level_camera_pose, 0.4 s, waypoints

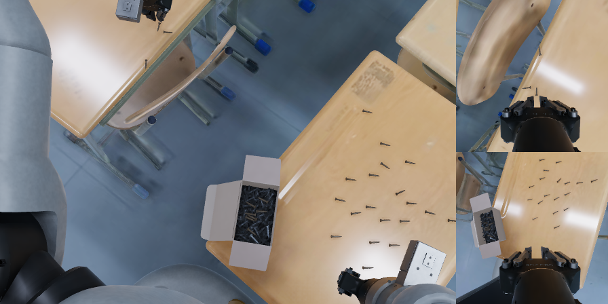R 202 885 52, -8 97 23, 90 17 -40, 20. L -157 999 625, 3 98 18, -98 -1 19, 13. Camera 1029, 0 95 30, 100 0 0
R550721263492597523590517460020 L461750406503598518402499519013

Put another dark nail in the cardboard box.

L461754406503598518402500519014
